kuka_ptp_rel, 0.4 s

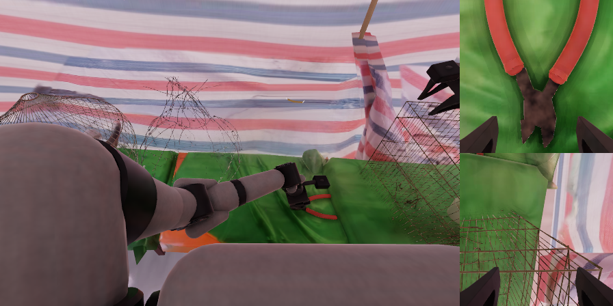R joints -29 84 -6 -86 8 -19 -84, 515 -482 466, 26 19 -95, 96 5 28, 53. L joints -22 -6 -64 -72 -14 47 -38, 425 -204 107, 2 -45 -90, -100 -2 -1, 55. Torso joints 360. Base. Camera 64 62 735, 69 0 -72, 0 -100 1

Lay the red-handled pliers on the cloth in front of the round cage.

R: GRIP(53.3)
L: PTP_REL {A1 2.35, A2 -2.68, A3 0.64, A4 7.81, A5 -2.87, A6 -5.58, A7 0.37}
L: GRIP(54.4)
